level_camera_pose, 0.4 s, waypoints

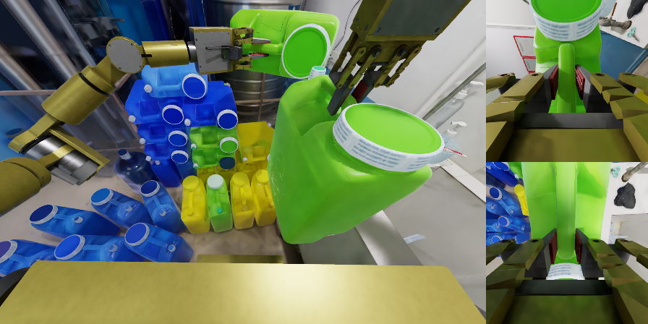R 187 142 269, 0 99 17, 100 -1 7, 22. L 61 117 543, 89 4 46, -2 100 -6, 22. Base. Camera 1316, 1 75 66, 100 -2 0
R547535317500599517600499507022 L515529386589504546498600494022 B500500500

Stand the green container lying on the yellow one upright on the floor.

R547535317500599517600499508000 L515529386589504545498600494000 B480501506
